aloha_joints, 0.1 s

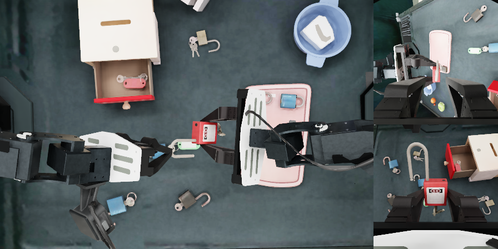R joints 6 -7 26 -19 28 -155, -31 -16 186, 6 71 -70, 100 -8 0, 37. L joints -11 -18 21 7 42 81, -57 62 258, -5 -71 -70, 7 70 -71, 33. Camera -2 16 869, -2 0 -100, -1 -100 0
[-0.185, -0.319, 0.374, 0.124, 0.739, 1.422, 0.60, 0.097, -0.125, 0.460, -0.325, 0.485, -2.699, 0.68]

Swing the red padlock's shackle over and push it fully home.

[-0.169, -0.260, 0.382, 0.115, 0.675, 1.493, 0.38, 0.102, -0.126, 0.462, -0.329, 0.483, -2.691, 0.00]
